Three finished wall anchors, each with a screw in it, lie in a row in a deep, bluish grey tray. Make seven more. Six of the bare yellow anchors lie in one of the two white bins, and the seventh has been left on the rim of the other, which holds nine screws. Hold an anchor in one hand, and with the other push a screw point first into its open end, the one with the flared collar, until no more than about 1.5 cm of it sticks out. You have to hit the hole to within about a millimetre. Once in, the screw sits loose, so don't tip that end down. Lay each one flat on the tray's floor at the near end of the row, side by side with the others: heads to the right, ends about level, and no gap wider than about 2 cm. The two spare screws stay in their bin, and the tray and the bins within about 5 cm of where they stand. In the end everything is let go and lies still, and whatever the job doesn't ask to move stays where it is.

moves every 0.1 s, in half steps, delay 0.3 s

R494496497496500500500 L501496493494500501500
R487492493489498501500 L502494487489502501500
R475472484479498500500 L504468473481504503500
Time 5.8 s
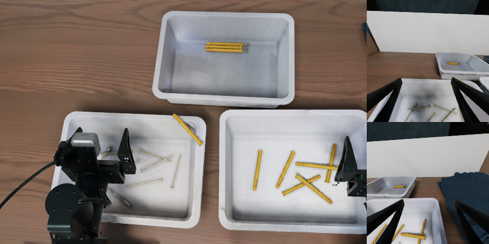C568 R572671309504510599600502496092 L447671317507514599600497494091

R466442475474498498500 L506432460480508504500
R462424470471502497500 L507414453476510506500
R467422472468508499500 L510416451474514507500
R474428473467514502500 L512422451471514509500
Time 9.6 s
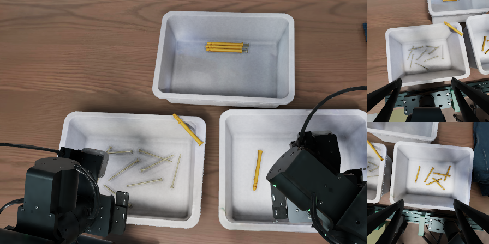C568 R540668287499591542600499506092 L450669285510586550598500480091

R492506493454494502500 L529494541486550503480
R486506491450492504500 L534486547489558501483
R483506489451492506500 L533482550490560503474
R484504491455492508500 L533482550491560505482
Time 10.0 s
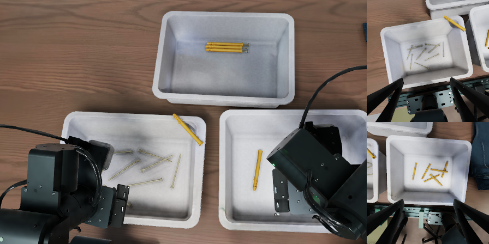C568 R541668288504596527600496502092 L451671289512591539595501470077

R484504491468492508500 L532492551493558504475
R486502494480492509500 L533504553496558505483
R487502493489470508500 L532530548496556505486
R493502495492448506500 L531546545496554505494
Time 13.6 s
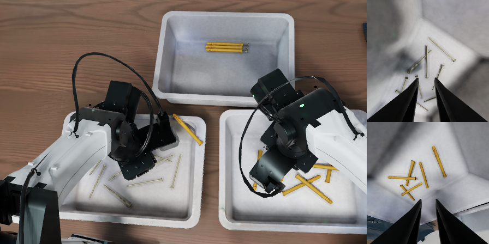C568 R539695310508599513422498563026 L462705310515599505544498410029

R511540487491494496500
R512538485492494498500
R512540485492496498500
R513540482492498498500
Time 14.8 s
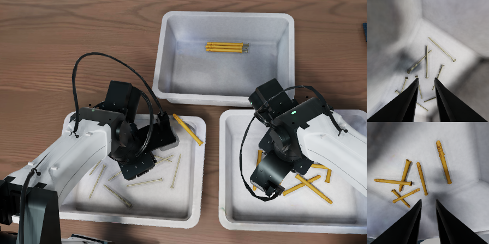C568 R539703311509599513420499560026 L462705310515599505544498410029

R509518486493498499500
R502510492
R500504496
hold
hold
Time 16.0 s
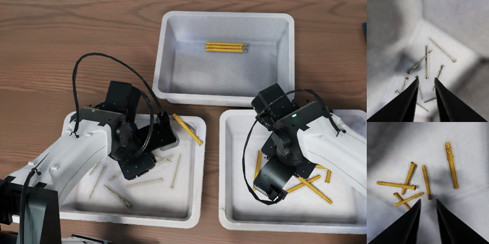C568 R541707308510599510419502559031 L462706311515599506544499410029

R498524492 L497524495
R496522497 L498522501
R496522497 L499522498
R498522496 L498520496
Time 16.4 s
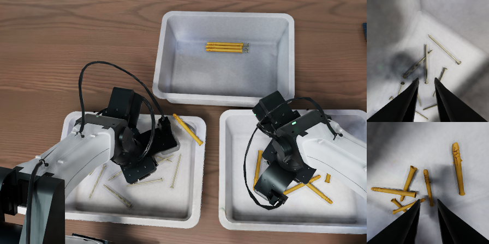C568 R542711307510599511419502559031 L462711310515599506544499410029

R498520496 L499516498
R496518497 L497516499
R495516496 L497516499
R496512497 L499514498
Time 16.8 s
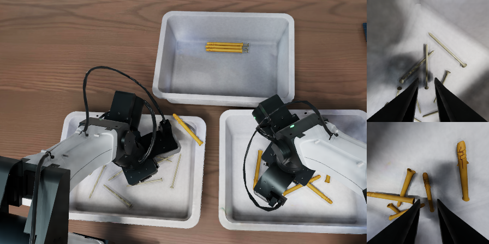C568 R542715307510599511419501559031 L462715310515599506544499410029

R496508497 L498512496
R498508496 L497512495
R496508497 L496512493
R497508495 L496512493
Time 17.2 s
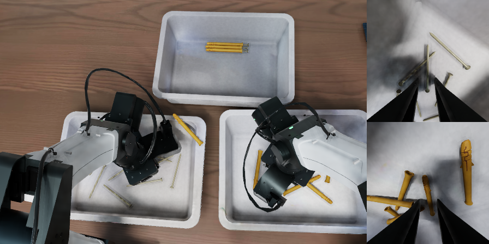C568 R541716308510599511419501559031 L463716311515599507544500410029

R497508495 L496512493
R498508496 L496512493
R498508496 L496512493
R498508496 L496512493
R498508496 L496512493
R498508496 L496512493
R498506496497500499469 L496508493496502500472
R497504495497500499469 L496504493496502500471
R501502493496500497490 L496504488494502501491
R501502493496500497494 L494504489
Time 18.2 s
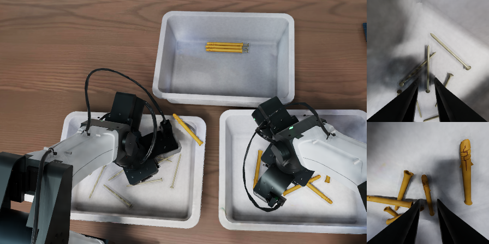C568 R541716309508599512419500559010 L463716311515599508544500410010

R499490498500500500494 L496494497500502500500
R496480502504500503494 L497484504506502499500
R494464506507500505494 L499470507511502499499
R491450509511500508494 L499458512512502498499
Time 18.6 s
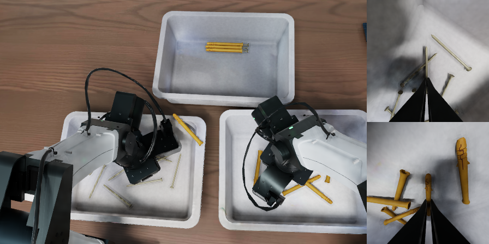C568 R541716308508599512419500559007 L463716311516598508544500410003

R490424512509500509494 L499432512511502499499
R490406512502500508494 L498414510509502500499
R486380521498500510494 L502400526512502498499
R480358531498498513494 L506398537517502498499
R482360530499498514494 L503426532514502497499
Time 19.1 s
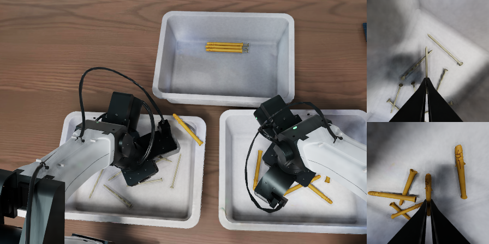C568 R542710305509599508419503559007 L462709308515599506544499410003

R483372527499498516494 L502454526512502498499
R486408521500498513494 L501470520511502499499
R487434518502498512494 L502474517509502500499
R490454512500498509494 L502474517509502500499
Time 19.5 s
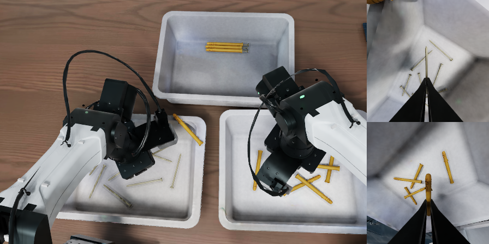C568 R541691307507600500420506559007 L463700311516598510544502410003

R494466510501498506494 L502474517509502500499
R494476510503498505494 L501476515508502498499
R496482509503530505494 L500486509
R496482509504562503494 L498494505
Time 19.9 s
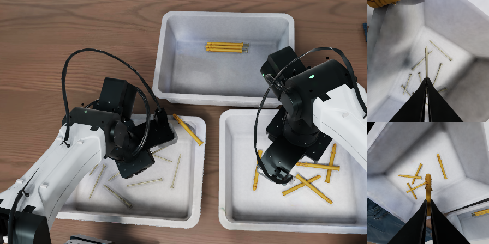C568 R540685308503600498419504559007 L463698311516598511544503410003

R498482508504600503494
R496480509504624503494
R496480509505640502494
R496480509505646502494
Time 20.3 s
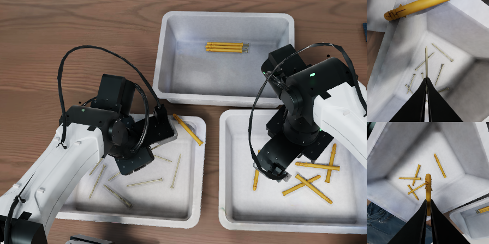C568 R539685308503600498433504574007 L463696312517598513542505410003

R496480509505650502494 L506486499504502503499
R496480509505652502494 L512472501507502505499
R496480509505644502494 L520446508518504509499
R496480509505636502494 L524428512526504511499
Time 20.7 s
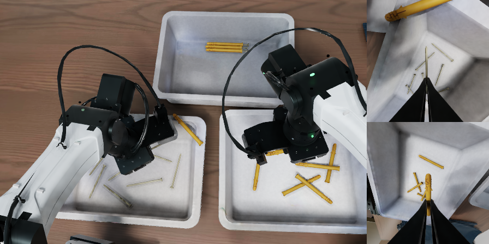C568 R539685308503600497494503600007 L463696312517598513542505409003

R496480509505614502494 L520434512524500512499
R496480509505620502494 L521448514529498516499
R496480509505630502494 L525462514534496521499
R496480509505642502494 L530476514540496524499
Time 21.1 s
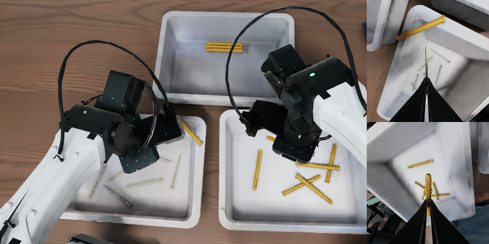C568 R539685308503600497556501583007 L468686313516596522535516408003

R496480509505648502494 L529486521544492524499
R496480509505650502494 L523500517545488526499
R498480510505652502494 L513516511543484529499
R498480510505642502494 L508518511543482529499
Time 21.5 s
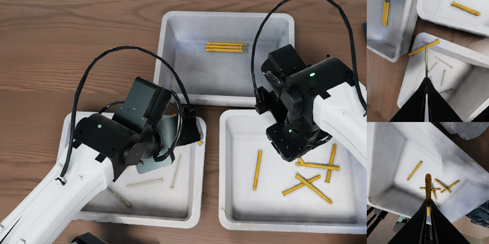C568 R539685308502600497594499534007 L478679315512591541527536411003

R498480510504632500494 L507514514545480530499
R496480518503598501494 L507518514546478532499
R495480530503568501494 L507516514548478531499
R491480552499554503494 L506512515550476530499
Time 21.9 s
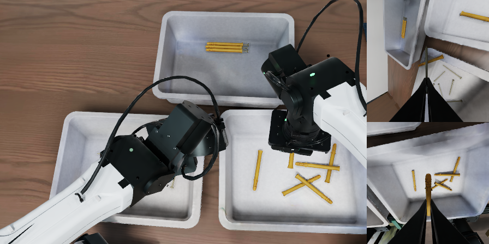C568 R538685308501600496594498467007 L486678316504580560521558422003

R490480566496552505494 L506508515552474529499
R486482580495554507494 L508504516555474527499
R483482584495556507494 L514496518559474525499
R483480584495556507494 L522486520559476521499
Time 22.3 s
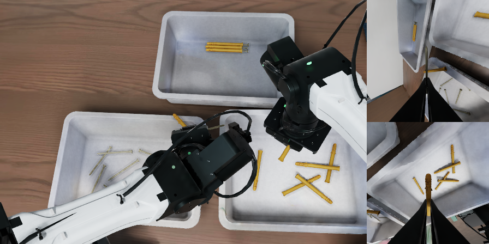C568 R537685314500600492579495439007 L493680317492565576515576437003

R484480576496552505494 L527476522555478514499
R488482558497542504494 L522470520547482507499
R491482543500532504494 L522472520537484501499
R495480534502526504494 L524478519530488500499
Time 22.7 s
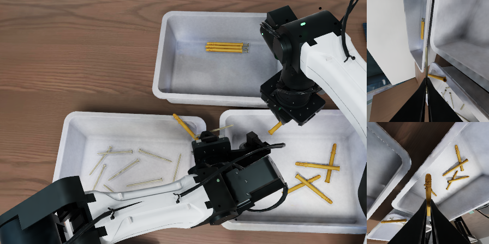C568 R535685327495599486560492421007 L498683319479545587506589455003

R495480530504520503494 L525486516522492499499
R498482526503516501494 L519492510517494502499
R498484522503514501494 L515492508515494503499
R500484521503512501494 L515492508514494501499
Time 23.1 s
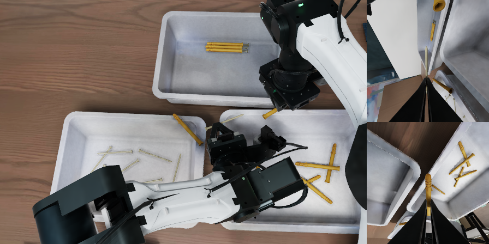C568 R534685332492599486549491413007 L503681322475535590508594466003

R500484518503512501494 L510496506514496501499
R502482517503510501494 L510496506513496502499
R501482515503508501494 L512498505511496503499
R500484513504506500494 L509498504511496503499
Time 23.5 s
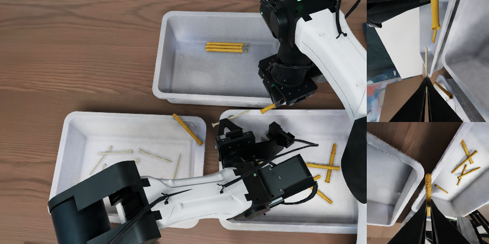C568 R533685334491598485545491411007 L506680323474533591508594468003

R501484511504506500494 L504498503511496503499
R501484511504504500494 L498498501511498503499
R501484511 L497498499511498503499
R503484510 L497498499511498503499
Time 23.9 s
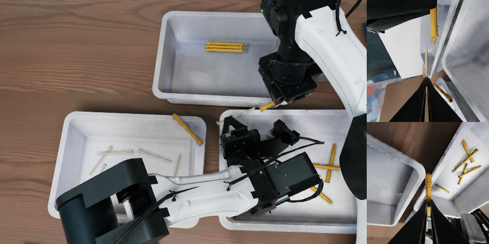C568 R533685334491598485543490410007 L508680324474533591508594468003

R502488508 L495500498510496506499
R503492505 L495502498507498505499
R502494504 L495502498505498502499
L496500500
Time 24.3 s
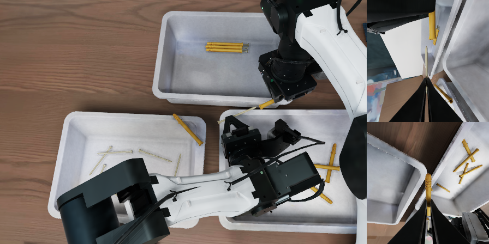C568 R533684335490599486543492410007 L509679324474531591508595470003

L496502497
L496504497
L496506497
L495506498
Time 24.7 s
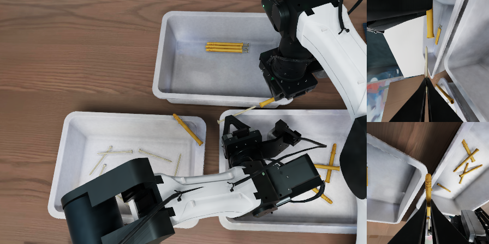C568 R533683336490599487542492410007 L508679325473528592508596473003

L496504500
L497502499
hold
hold
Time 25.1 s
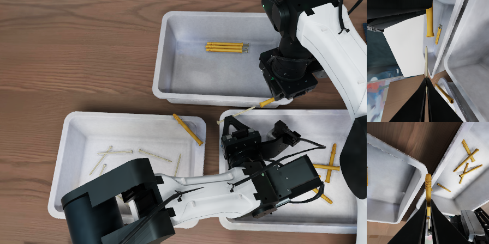C568 R533683336490599487542492410007 L508680324473528592507596473003

R495498498499498503506
R491498496498496508500
R486498496498494513500
R484498495497492515500
R483498493498492510500
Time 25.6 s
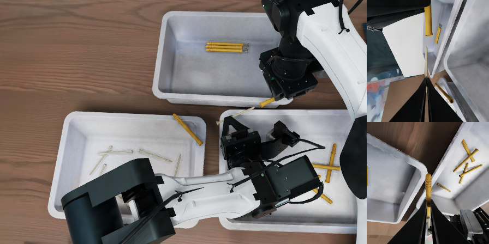C568 R533683336489599486542492410007 L508680324473528592507596473003

R483500493499492507500
R483500493499492503500
R482502491499492503500
R486502494501494502500
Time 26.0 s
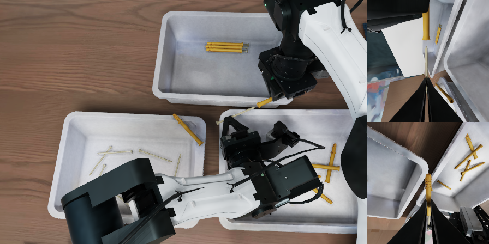C568 R532682335485598485543493410007 L508680324473528592507596473003

R488502495501494502500
R488502495500494500500
R488502495500494500500
R488502495500494500500
R491502496
R496502497
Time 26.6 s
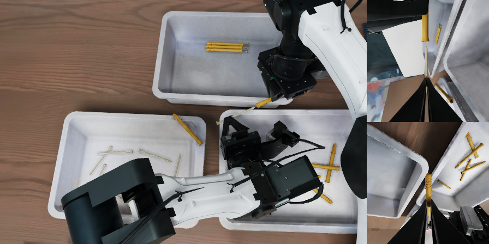C568 R531682335484598485544493410007 L508680324473528592507596473003

hold
hold
R495502498498498501500
R491502496499496503500
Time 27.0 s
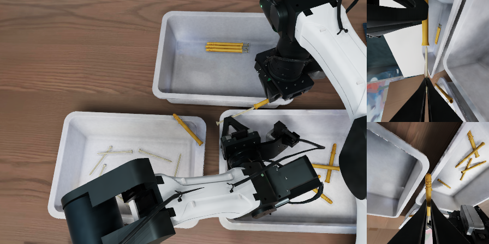C568 R530682335484598485546493411007 L508680324473528592507596473003

R492502498
R494500497
R494500497
R494500497
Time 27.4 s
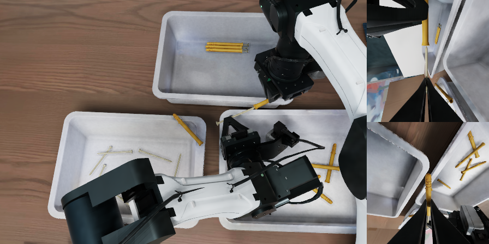C568 R530682335484598485546493412007 L508680324473528592507596473003

R494500497
R494500497
R494500497
R494500497
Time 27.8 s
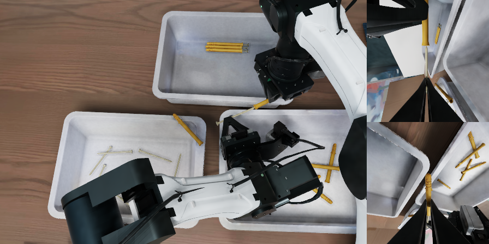C568 R530682335485598485547494412007 L508680324473528592507596473003

R494500497
R494500497
R494500497
R494500497
R496500497
R508502502
R516502505500504496500
R516502505500504496500
R514502504
R512502505
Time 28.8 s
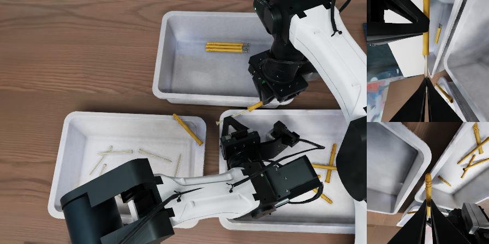C568 R527682333482597483549494413007 L508680324473528592508596473003

R511502503
R508502502
R508502502
R505502502
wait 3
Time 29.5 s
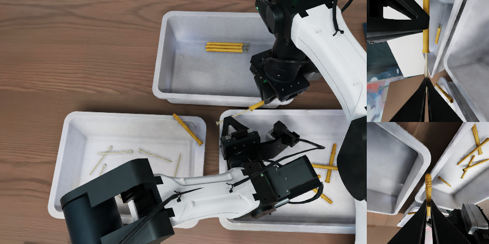C568 R528682334483597484548494412007 L508680324473528592508596473002

hold
R499500498501504497500
R498500496503508496500
R497500495502510495500
R495496491502510495500
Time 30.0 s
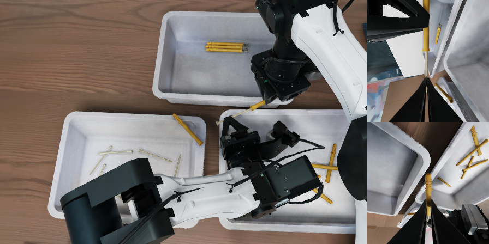C568 R528682334483597484547494412007 L508680324473528592508596473002

R485490490504508495500 L499496503
R477490487505504497500 L499494503
R457486480506500499500 L498492501505498502499
R439486474505498502500 L498492501505498502499
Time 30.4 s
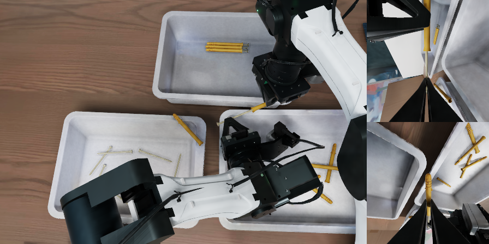C568 R529684333485597483541490409007 L508681324474531591507595470002

R435486471505498502500 L499492503507498501499
R439486471 L499492503506498499499
R459488479 L501492502506498499499
R474490485 L501494502
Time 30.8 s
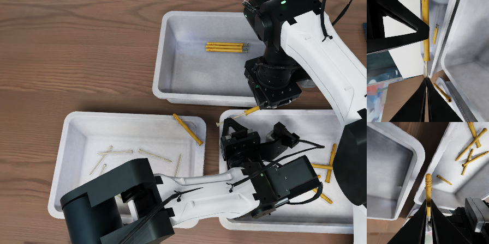C568 R523683331487598484541491409007 L508681324473531591506595470003

R483490489 L501494502504498498533
R485492488 L503496501504498498533
R484490491 L504500500499500498520
R489486497505498504500 L505510497493502499500
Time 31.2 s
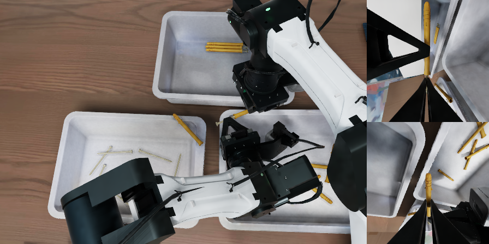C568 R520683329487598485540491409007 L507680324472528592506596473014

R493484499505500504500 L505514497491504500500
R495486498 L505514497491504500500
R495488498 L505514497492504502500
R497494499 L504512498492504502500
